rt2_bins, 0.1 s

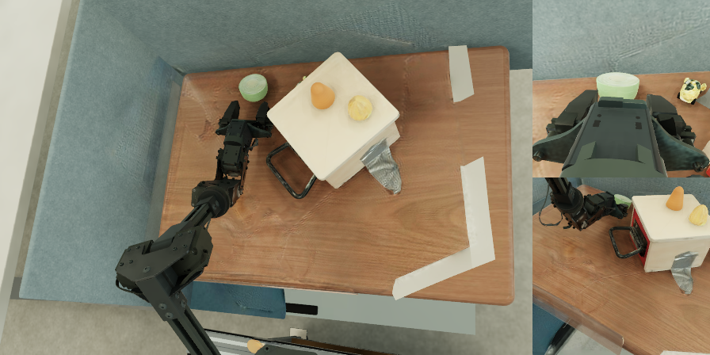R 462 117 40, 95 7 -29, 5 -100 -7, 43. Camera 162 -243 784, 22 38 -90, 14 -92 -35

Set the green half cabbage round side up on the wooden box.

0 130 128 122 128 133 128 2
